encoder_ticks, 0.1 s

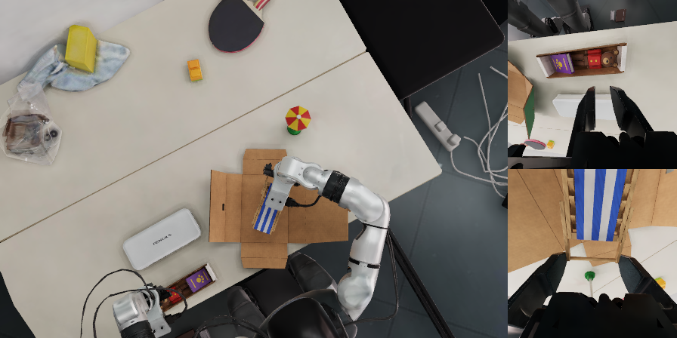R joints -101 -63 89 12 12 -6 74, 320 -147 111, 7 5 -100, 77 64 8, 70. L joints -127 85 -130 11 64 -73 11, 222 272 99, -1 -10 -99, 7 99 -10, 21. Camera 223 -8 1354, 12 -7 -99, -50 -87 0
903,1332,3061,2180,2180,1985,2893,70,602,3020,566,2173,2772,1214,2168,21

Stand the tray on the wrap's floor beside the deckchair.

900,1446,3066,2292,2144,1914,2898,58,604,3086,545,2139,2803,1238,2127,22
